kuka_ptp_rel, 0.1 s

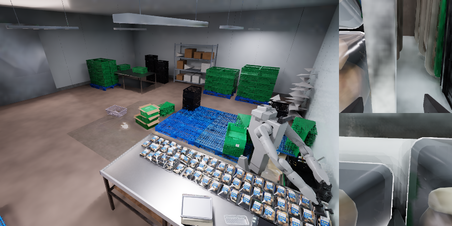R joints -61 -16 87 24 -61 -30 27, 826 -174 15, 38 31 -87, 53 -85 -7, 0. L joints 58 7 -73 -40 -39 -27 69, 720 -3 50, 1 -2 -100, -48 88 -3, 53. Torso joints -217. Base. Camera 966 -2040 1727, -79 42 -45, 47 88 0

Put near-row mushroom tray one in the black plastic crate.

R: PTP_REL {A1 0.00, A2 -0.15, A3 -0.04, A4 0.27, A5 -0.03, A6 -0.06, A7 -0.12}
L: GRIP(54.3)
